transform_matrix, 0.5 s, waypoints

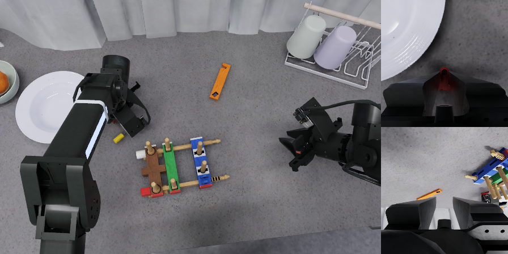R 310 -277 139, 57 39 -72, -39 90 18, 27. L 562 109 14, 31 16 -94, 45 -89 0, 14. Camera 157 6 756, 36 -11 -92, -29 -96 1
right matrix: -0.727 -0.385 0.569 0.310 -0.174 0.904 0.390 -0.277 -0.665 0.185 -0.724 0.139; gripper: 0.027
left matrix: 0.837 0.452 0.310 0.562 0.423 -0.892 0.157 0.109 0.347 0.000 -0.938 0.014; gripper: 0.014

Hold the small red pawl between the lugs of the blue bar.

right matrix: -0.730 -0.162 0.664 0.343 0.154 0.907 0.391 -0.118 -0.665 0.388 -0.638 0.165; gripper: 0.028
left matrix: 0.703 0.701 0.120 0.523 0.706 -0.709 0.011 0.090 0.092 0.077 -0.993 0.088; gripper: 0.000
